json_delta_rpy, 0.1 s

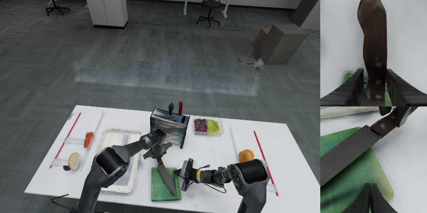R 241 -70 36, 26 78 -56, 95 -30 1, 0. L 313 34 63, 0 -1 -100, 52 -86 1, 26. Camera -57 24 897, 66 2 -75, 6 -100 3

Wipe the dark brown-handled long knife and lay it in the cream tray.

{"left": {"position": {"x": -1.0, "y": 0.0, "z": -7.6}, "rotation": {"roll": -0.2, "pitch": 0.2, "yaw": 0.1}, "grip": 0.00}}
